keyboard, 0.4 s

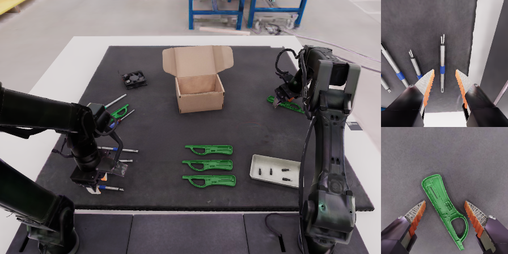R 370 607 788, -17 95 27, 87 1 49, 78. L -259 589 395, 0 100 -1, -14 -1 -99, 41. Camera 623, 0 69 73, 100 1 0

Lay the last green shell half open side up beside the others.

R> r1 w2 x78 L> x1
